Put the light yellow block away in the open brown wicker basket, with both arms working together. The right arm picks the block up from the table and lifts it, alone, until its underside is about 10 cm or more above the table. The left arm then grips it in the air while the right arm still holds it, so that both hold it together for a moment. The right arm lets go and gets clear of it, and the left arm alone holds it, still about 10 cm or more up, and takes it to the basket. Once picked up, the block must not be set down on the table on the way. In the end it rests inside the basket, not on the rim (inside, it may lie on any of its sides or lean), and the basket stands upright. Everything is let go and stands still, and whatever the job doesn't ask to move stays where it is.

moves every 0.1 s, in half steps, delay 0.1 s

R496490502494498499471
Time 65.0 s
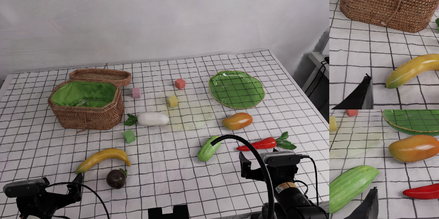C549 R564649331491539592600501509100 L421648312503542591598483505099

R492480501488494501471
R480454512476490499483
R469430523466486500500
R458412551458484497500
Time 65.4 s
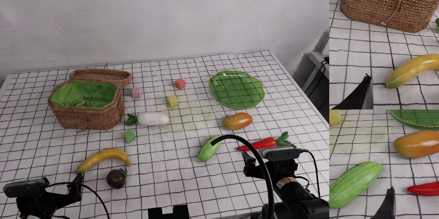C549 R563646332488548587599502512072 L421648312503542591598483505099

R447408574454482497500
R436420597454484495500
R431436609457486493500
R424458616461488493500
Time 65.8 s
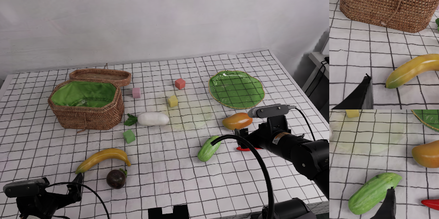C549 R554632344482569570598504521072 L421648312503542591598483505099

R424474618465490490500
R419492619469490490500
R420504617471492491500
R416524615473494489500
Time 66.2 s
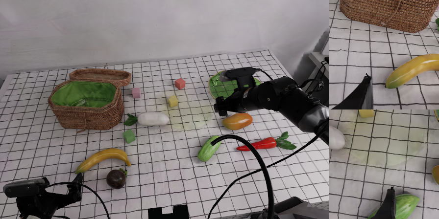C549 R541629363481583552596505527072 L421648312503542591598483505099

R414530611477494489500
R415546605479494489500
R416556601481496490500
R417568593483496490500
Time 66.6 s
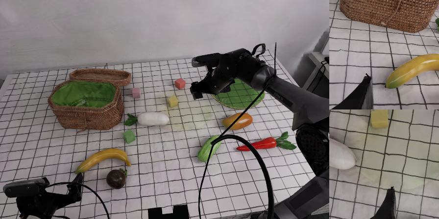C549 R526635382484591539595504530072 L421648312503542591598483505099

R417576589483498490500
R425578574485498490500
R434576563487498490500
R448564546491498493500
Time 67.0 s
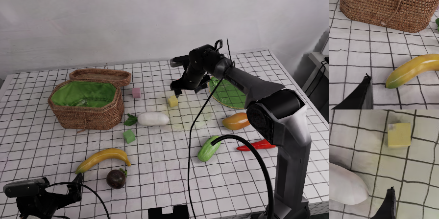C549 R513649396489595529595502531072 L421648312503542591598483505099

R460552535495500493500
R473534523
R482522516
R491508511
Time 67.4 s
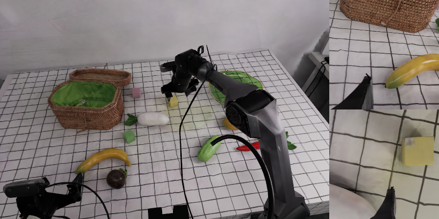C549 R506658401491596525595500531072 L421648312503542591598483505099

R497500508
R499496506
R500496504
R500496504
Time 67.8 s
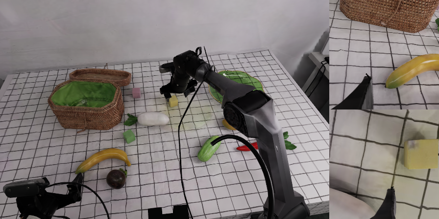C549 R506659401492596525595500531072 L421648312503542591598483505099

R500496504
R500496504
R498496502
hold
R500502500
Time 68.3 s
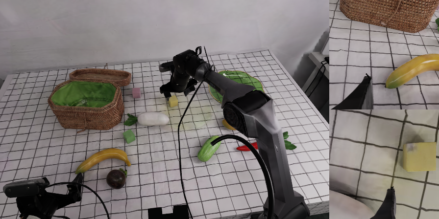C549 R505659402492596526595500531072 L421648312503542591598483505099

hold
hold
hold
hold
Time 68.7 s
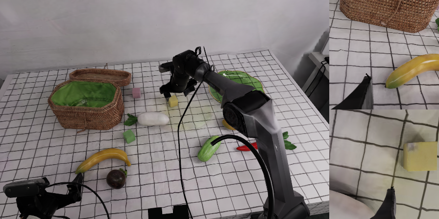C549 R505659402492596526595499531072 L421648312503542591598483505099

hold
R494520517498498500500
R488538533
R487548539
R491538523
R496532516
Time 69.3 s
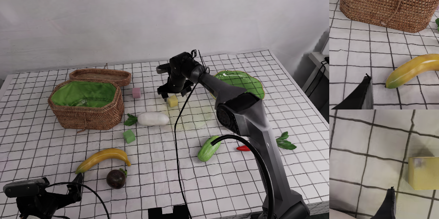C549 R503665406492596526595499532071 L421648312503542591598483505099

R498526514
R498526516
R498526516
R496520516
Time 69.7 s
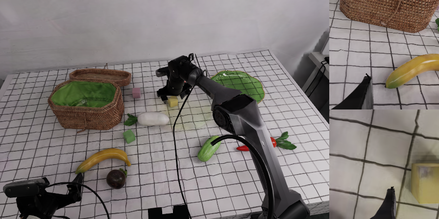C549 R503670407493597524595499532071 L421648312503542591598483505099

R496516516
R496512516
R496512516
R496514516
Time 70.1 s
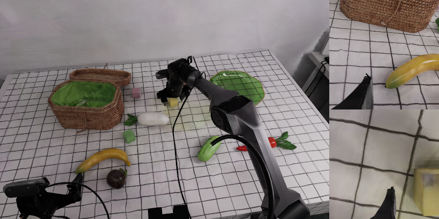C549 R502673408494597523595499532071 L421648312503542591598483505099

R496508514
R497502512
R497498510
R499496510
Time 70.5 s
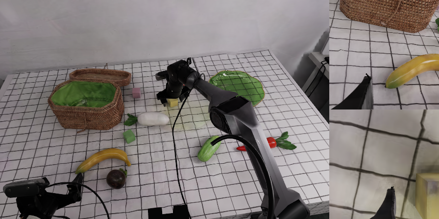C549 R502675409494597523595499532071 L421648312503542591598483505099

R499496508
R499496508
R499498506
R498498504
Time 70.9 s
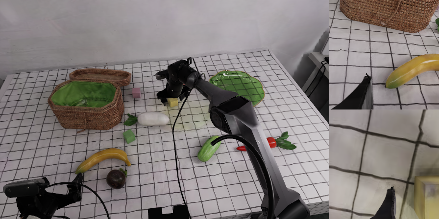C549 R502675410493597525595499532071 L421648312503542591598483505099

hold
hold
hold
R500500500498498500460 L500500500500500500470
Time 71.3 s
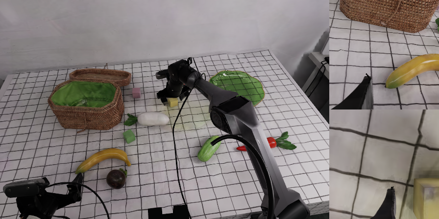C549 R502675410492597525595499532071 L421648312503542591598483505099

R500500500498498500460 L500500500500500500470
R500500498498500500460 L500500500500500500483
R503504494496500500462
R503504494496500498473
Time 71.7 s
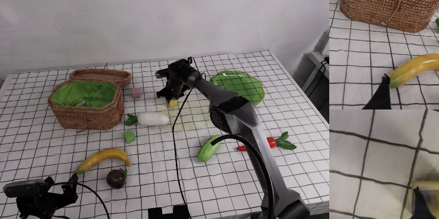C549 R501674411491596526594500533028 L421648312503542591598483505070

R502504496498500498473
R502502498498500500473
R500490498502500500490
R500478498
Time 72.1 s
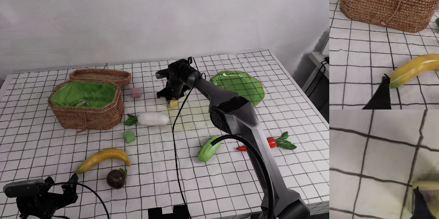C549 R502674410492597525594500533028 L421648312503542591598483505070

R500450496506500503490 L506496501496504502500
R497422494509500507490 L510494499491508505500
R490392483510498517490 L522488501483516510500
R485376472507496527490 L534484502476524513500
R477378453497494540490 L553476508470538515500
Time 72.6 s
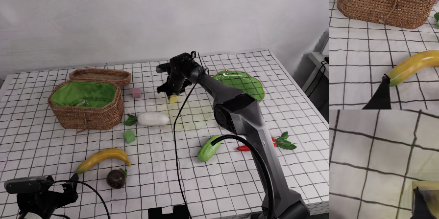C549 R501664409487595527594503533028 L422646313505547588599487502070

R474382445492494549490 L567470512468546516500
R470394428488492553490 L576464519470554515500
R465404417484490552490 L574468521474552513500
R473434442492492537490 L558476519483542506500
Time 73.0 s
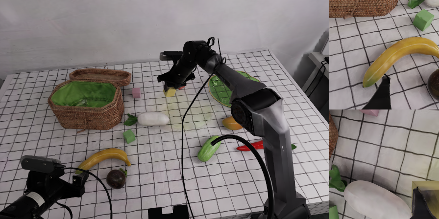C549 R497646399463591520589529534028 L433641315520562576598494479070

R469442436490492537490 L563470528488546501500
R467444422485492539490 L576460537490554497500
R461444403480492546490 L590448553496564496500
R456442396478492550490 L593444561501566492500
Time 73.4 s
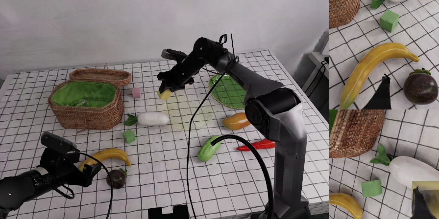C549 R492638387444582509579551534028 L443635320538568563588493454070

R454448392476494550490 L590442571510564487500
R454456392474496549490 L590442577514562484500
R458466398477498542490 L579446578520554482500
R459472407480498536490 L569450577522548481500
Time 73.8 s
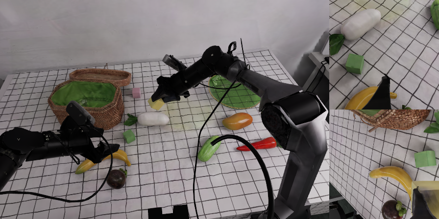C549 R486631369424565495562574526028 L457627333561563548567492426070

R465478423487496525490 L555462565520538482500
R471484436492494515490 L544466554520530482500
R481488455497496508490 L530476536514520486500
R488490468 L521482525509514489500
